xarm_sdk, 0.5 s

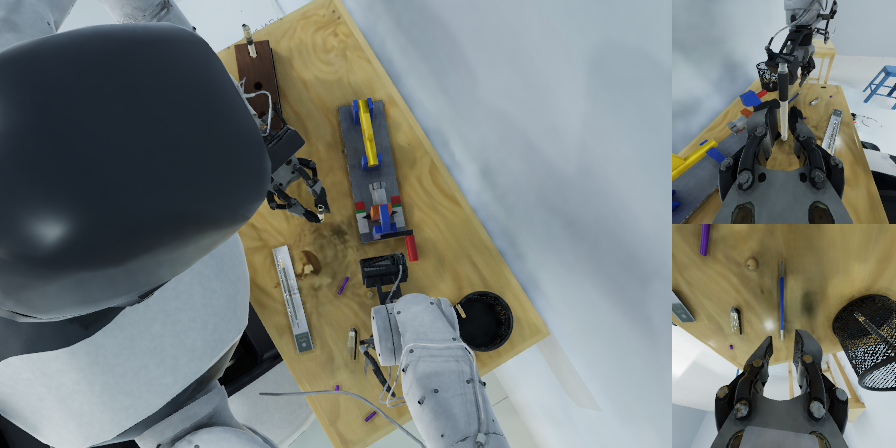R 259 -221 48, 1 0 -100, 94 -35 1, 28. L 246 3 115, 26 -97 -1, -97 -26 0, 10. Camera 155 -197 1359, 8 14 -99, 86 -51 0
right.set_servo_cartesian([259.5, -221.0, 48.4, 179.7, 0.0, 69.6])
right.set_gripper_position(198)
left.set_servo_cartesian([245.7, 3.0, 115.0, -151.6, -89.5, -103.6])
left.set_gripper_position(74)

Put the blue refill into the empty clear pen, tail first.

right.set_servo_cartesian([257.8, -219.4, 30.4, 180.2, 0.1, 68.2])
left.set_servo_cartesian([245.6, 3.1, 114.9, -152.4, -89.5, -102.7])
left.set_gripper_position(0)
